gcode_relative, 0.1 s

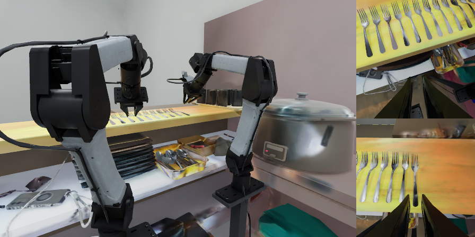R 348 -237 304, 69 3 -72, 4 -100 0, 25. L 231 91 292, 59 -17 -79, -28 -96 0, 24. Camera -401 311 400, 82 -54 -20, -55 -83 0

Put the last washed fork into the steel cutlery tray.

T1 G91 G1 X8.5 Y0.4 Z-6.5 A0.0 B0.0 C0.0 S24.7
T2 G91 G1 X0.0 Y0.0 Z0.0 A0.0 B0.0 C0.0 S24.8
